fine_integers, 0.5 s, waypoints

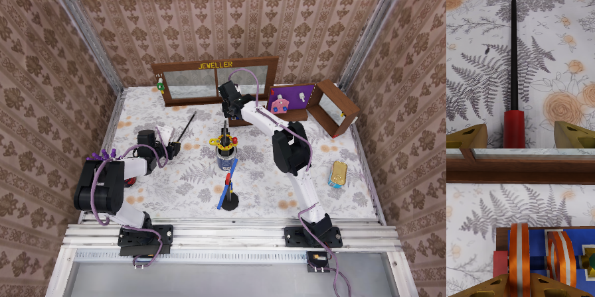R 520 -23 107, 62 5 -78, 9 -100 1, 12. L 377 242 61, 75 -30 -59, -37 -93 1, 42. Camera -172 -22 947, 50 4 -86, 2 -100 -4
51998,-2275,10697,-29395,-1406,-10347,1182,37710,24159,6137,26109,-4993,13157,4241

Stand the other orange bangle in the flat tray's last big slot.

51660,-2290,8998,-29391,-1359,-10143,0,37714,24156,6147,26106,-4996,13159,4244
